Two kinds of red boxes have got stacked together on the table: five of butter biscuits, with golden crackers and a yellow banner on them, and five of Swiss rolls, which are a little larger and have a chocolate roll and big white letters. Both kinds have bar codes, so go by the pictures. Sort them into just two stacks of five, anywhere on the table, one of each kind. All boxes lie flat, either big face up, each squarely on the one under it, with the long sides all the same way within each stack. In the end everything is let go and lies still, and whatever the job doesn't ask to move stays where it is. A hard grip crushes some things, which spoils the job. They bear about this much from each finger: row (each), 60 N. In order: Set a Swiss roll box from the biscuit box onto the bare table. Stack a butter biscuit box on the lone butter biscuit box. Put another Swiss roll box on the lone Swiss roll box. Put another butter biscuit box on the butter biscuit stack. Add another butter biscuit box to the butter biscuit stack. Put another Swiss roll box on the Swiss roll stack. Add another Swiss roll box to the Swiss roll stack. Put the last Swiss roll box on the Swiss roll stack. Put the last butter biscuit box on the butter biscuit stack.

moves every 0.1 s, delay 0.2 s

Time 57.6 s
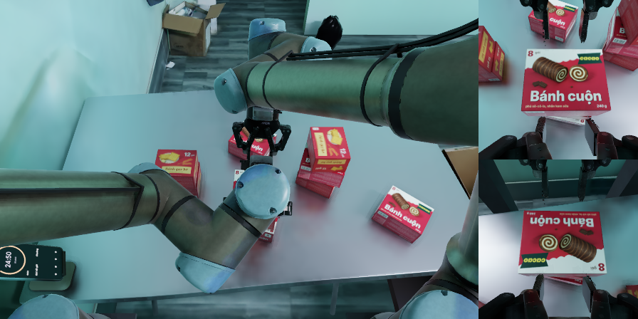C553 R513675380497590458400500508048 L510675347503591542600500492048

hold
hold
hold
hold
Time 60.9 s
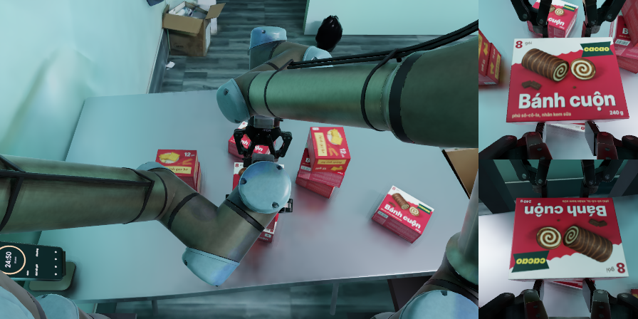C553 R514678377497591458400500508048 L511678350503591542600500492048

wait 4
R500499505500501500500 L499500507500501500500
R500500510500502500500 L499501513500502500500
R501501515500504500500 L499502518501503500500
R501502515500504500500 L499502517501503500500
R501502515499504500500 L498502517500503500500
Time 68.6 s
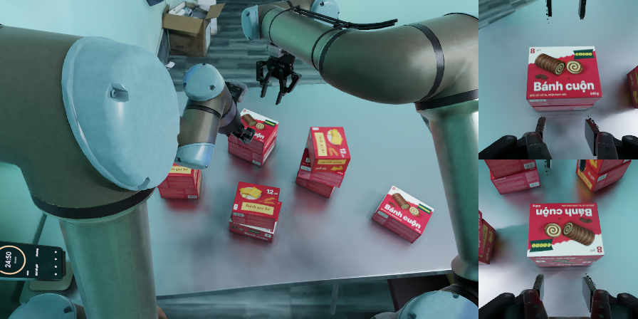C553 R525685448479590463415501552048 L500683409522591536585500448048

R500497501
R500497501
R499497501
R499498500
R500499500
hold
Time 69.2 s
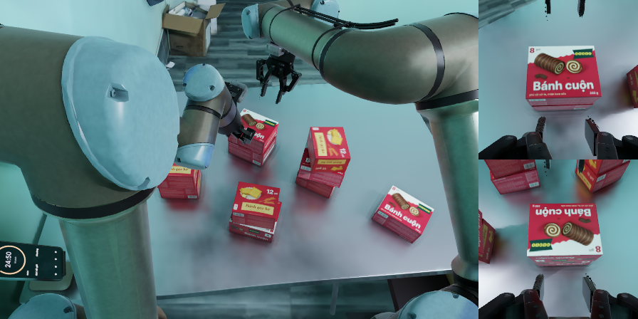C553 R525684448478591464415501552048 L500683409522591536585500447048

hold
hold
R501500494500503500500 L498500497500503500500
R502500488500505500500 L497499494500505500500
R503499484500507500500 L496498492500507500500
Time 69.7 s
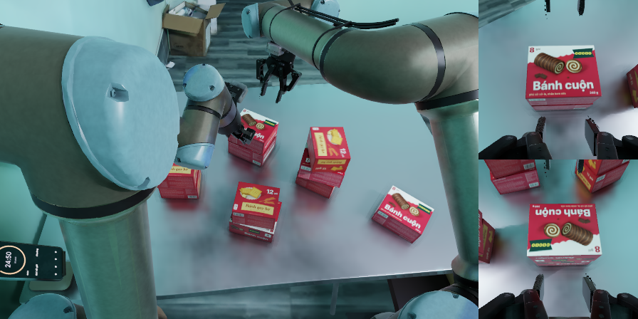C553 R525684448478591464415500552048 L500683408522591536585500447048

R504498484500507500500 L497497492501506500500
R504498484500507500500 L496498492501506500500
R504498484500507501500 L496497492501506500500
R504499485500506501500 L496497493500507500500
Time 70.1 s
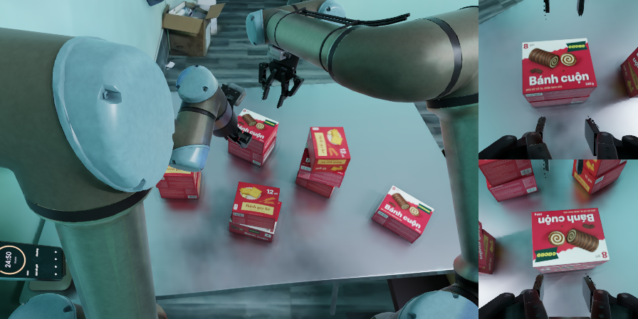C553 R526684443476591466419501559048 L499684406525591534581500441048

R504499485500507500500 L497497493500507500500
R503498484500506500500 L497497493500506500500
R503498484500507500500 L497497493501506500500
R502498484500506500500 L497497492501506500500
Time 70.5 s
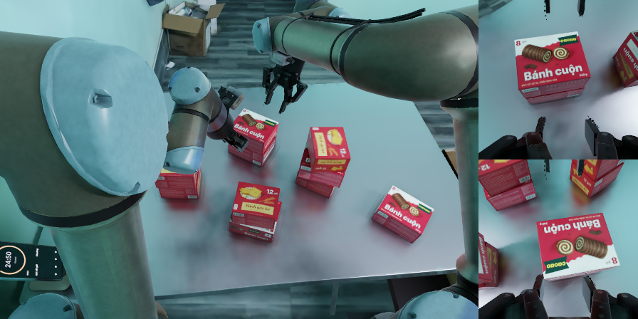C553 R527683437473591468424500565048 L497683403528591531575500434048

R503499484500507500500 L497498492500507500500
R503499484500507500500 L497497493500507500500
R503499484500507501500 L497497493500507500500
R503498485500506500500 L498497493501506500500
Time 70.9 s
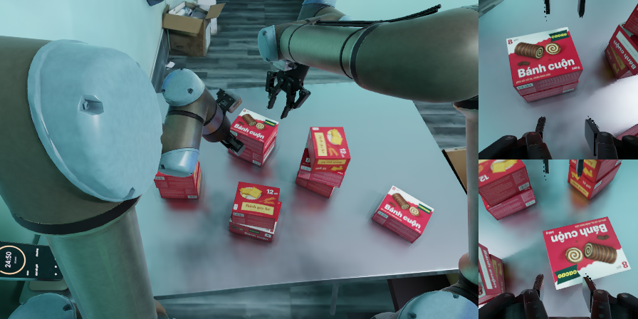C553 R528683431470591470430501571048 L496683400530591529570500429048

R503499484500506500500 L498497493501506500500
R502499484500506500500 L498498493500506500500
R501499483500507500500 L497498493500506500500
R501498483500506500500 L498498493500506500500
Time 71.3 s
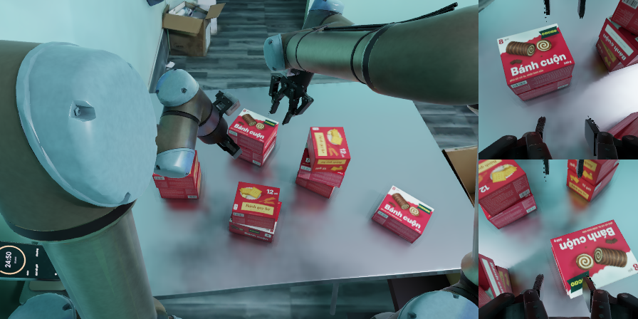C553 R529683426468591472436501577048 L495683397532591527564500423048

R501498483500506500500 L498497493501507500500
R501499484500506500500 L498497494501507500500
R501499485500506500500 L498497494500506500500
R501499484500506500500 L498498494500506500500
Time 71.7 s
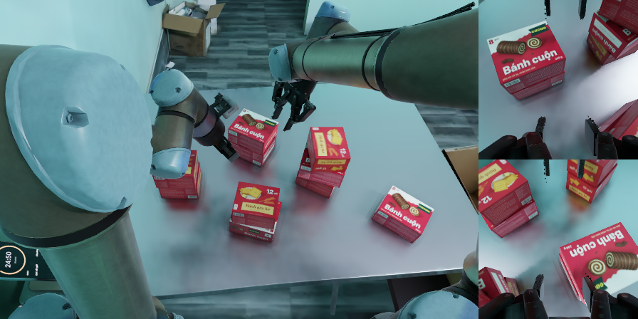C553 R530682420466591475442501581048 L494682394534591524558500418048

R501499484500506501500 L498498493500506500500
R500499483500507501500 L498498493501507500500
R500500484500507500500 L498498493500506500500
R501499483500507500500 L499498493500506500500
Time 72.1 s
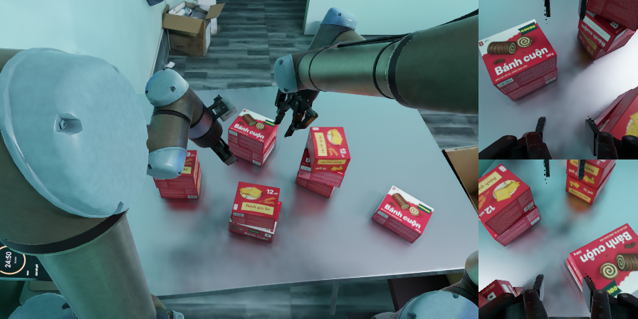C553 R531682414464591478449500586048 L494682392536591521551500414048

R501500484500506500500 L499498494500506500500
R501499484500506500500 L499498494501506500500
R500500484500506500500 L499499494501506499500
R500500483500506500500 L499499493501506499500
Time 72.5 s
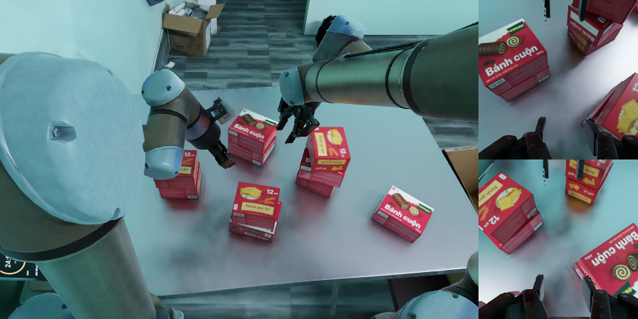C553 R531682408462591481456500590048 L493682389537591518544500410048

R500501483500506500500 L499499493500507500500
R500500483500506500500 L499499493500507500500
R500500483500506500500 L499499494500507500500
R500500484500506500500 L499498495501506500500
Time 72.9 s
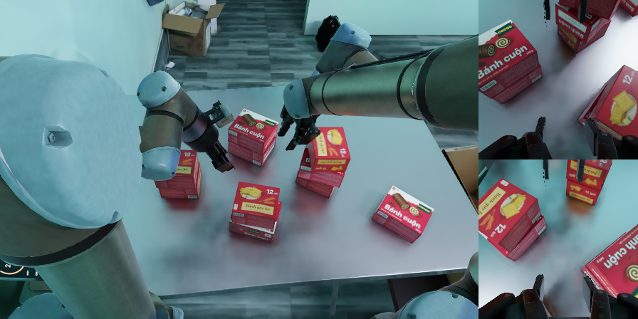C553 R532682402461591484463500593048 L493682387539591515537500407048

R500501484500506500500 L499499494501506500500
R500502484500506500500 L499500493501506500500
R500502483500506500500 L500501493500506500500
R499502483500507500500 L500501493500506500500
